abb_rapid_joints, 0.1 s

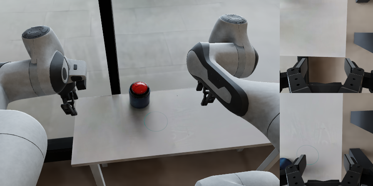R joints 0 -39 -1 -144 3 106 45, 351 -244 308, 3 6 -100, -100 3 -3, 63. L joints -1 -40 0 -143 -4 108 46, 360 229 315, 7 -8 -99, -100 0 -7, 61. Camera -200 58 988, 65 -8 -75, -12 -99 0
T_ROB_R: MoveAbsJ [0.2,-39.1,-1.3,-143.7,2.9,105.8,45.0], vmax, fine, tool0;
T_ROB_R: g_MoveTo 63.2;
T_ROB_L: MoveAbsJ [-1.0,-39.5,0.3,-143.4,-4.4,107.7,45.8], vmax, fine, tool0;
T_ROB_L: g_MoveTo 61.5;

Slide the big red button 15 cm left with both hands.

T_ROB_R: MoveAbsJ [2.8,-31.1,-3.7,-143.4,8.6,115.8,41.5], vmax, fine, tool0;
T_ROB_R: g_MoveTo 39.7;
T_ROB_L: MoveAbsJ [-3.9,-31.2,1.4,-143.2,-10.2,117.4,47.4], vmax, fine, tool0;
T_ROB_L: g_MoveTo 40.2;
